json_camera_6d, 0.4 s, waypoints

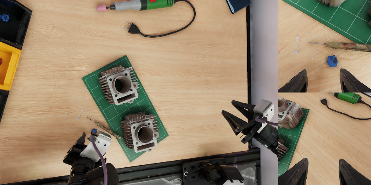R 270 49 619, -67 -59 45, 72 -64 25, 41. L -152 144 648, -4 -53 85, 82 46 33, 41. Camera 714, 33 -1 -94
{"right": {"position": [0.270, 0.049, 0.619], "rotation": [-0.143, -0.490, -0.860, 0.724, -0.644, 0.247], "gripper": 0.041}, "left": {"position": [-0.152, 0.144, 0.648], "rotation": [0.568, -0.708, -0.420, 0.822, 0.464, 0.330], "gripper": 0.041}}

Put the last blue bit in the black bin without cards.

{"right": {"position": [0.270, 0.049, 0.619], "rotation": [-0.142, -0.491, -0.859, 0.724, -0.644, 0.248], "gripper": 0.042}, "left": {"position": [-0.140, 0.149, 0.653], "rotation": [0.581, -0.700, -0.416, 0.814, 0.505, 0.287], "gripper": 0.041}}
